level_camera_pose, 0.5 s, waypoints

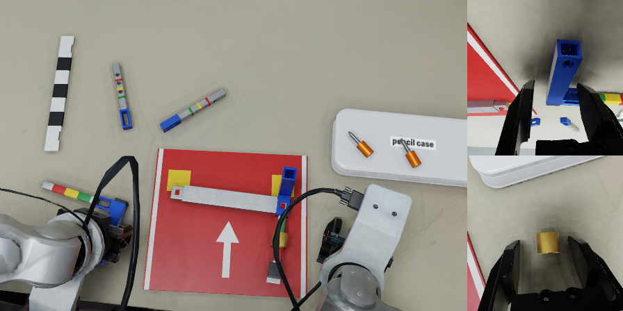R 159 677 152, 26 72 65, 93 0 -38, 46. L -158 673 155, 12 93 36, -95 0 31, 42. Camera 689, 0 94 35, 100 0 0
R540669288526572565593500462046 L461668289512593536405500531042

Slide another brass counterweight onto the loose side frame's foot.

R540670288527571565592500461000 L460669289512592537405500530000
